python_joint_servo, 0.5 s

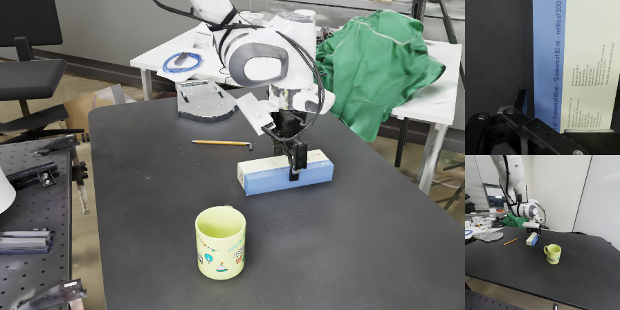R joints -1 40 -3 -106 4 148 -5, 637 -43 28, 1 0 -100, 2 100 0, 88. Camera 263 -804 585, 26 81 -53, 95 -31 0
arm.servo_j([-0.012, 0.706, -0.058, -1.853, 0.070, 2.580, -0.093])
arm.gripper.move(0.088)

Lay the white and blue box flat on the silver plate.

arm.servo_j([-0.010, 0.703, -0.059, -1.852, 0.067, 2.568, -0.091])
arm.gripper.move(0.048)
